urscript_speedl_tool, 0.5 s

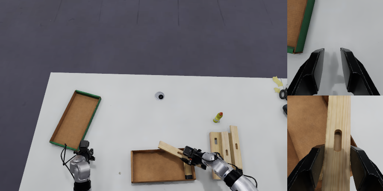R 168 1040 205, -57 77 28, 44 0 90, 34. L -286 1069 237, 3 84 54, 100 0 -6, 24. Camera 1137, -2 89 45, 100 2 0

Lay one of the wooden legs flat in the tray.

speedl(in_tool([0.132, -0.087, 0.123, 0.57, 0.02, -0.67]), a=5) # right
rq_move(255) # right
speedl(in_tool([0.000, 0.000, 0.000, 0.00, 0.00, 0.00]), a=5) # left
rq_move(183) # left
